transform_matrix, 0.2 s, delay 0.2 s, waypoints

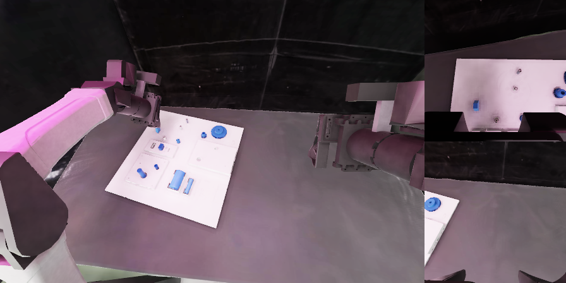R 330 -247 215, 73 1 -69, 1 -100 0, 74. L 507 222 101, 57 -17 -80, -26 -97 1, 19. Camera 117 -6 566, 57 5 -82, 4 -100 -3
right matrix: 0.686 0.015 0.728 0.330 0.010 -1.000 0.011 -0.247 0.728 0.000 -0.686 0.215; gripper: 0.074
left matrix: 0.776 -0.262 0.574 0.507 -0.203 -0.965 -0.165 0.222 0.597 0.012 -0.802 0.101; gripper: 0.019

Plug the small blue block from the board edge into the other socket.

right matrix: 0.687 0.015 0.726 0.330 0.010 -1.000 0.010 -0.247 0.726 0.000 -0.687 0.215
left matrix: 0.827 -0.224 0.516 0.541 -0.194 -0.975 -0.112 0.243 0.527 -0.008 -0.850 0.066; gripper: 0.020
